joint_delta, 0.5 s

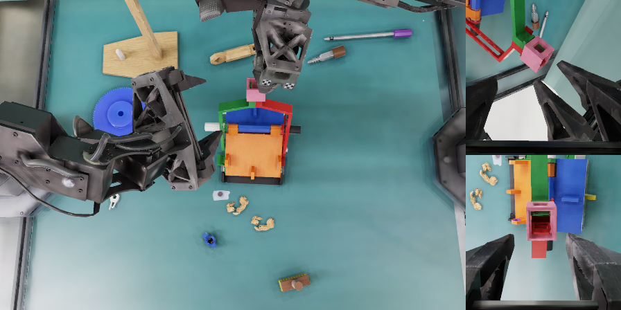R joints -20 14 -10 20 80 -20, 97 -27 226, -27 25 -93, 96 -2 -28, 42. L joints -16 -3 17 48 65 144, 30 55 260, 58 -43 -69, 81 26 53, 70. Camera -156 -7 792, 22 4 -97, 0 -100 -5

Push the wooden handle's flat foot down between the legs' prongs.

R500500500500500500501 L563501516433472341499
